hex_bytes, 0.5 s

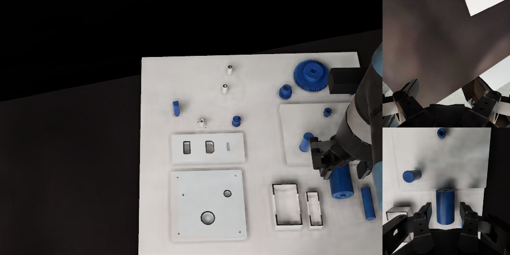R 230 737 323, 0 100 0, 100 0 2, 45. L -244 481 63, 2 100 0, 92 -2 -39, 85. Camera 789, 0 88 47, 100 0 0

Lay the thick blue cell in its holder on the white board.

7FC7FC81C800800800787800800800800800800000
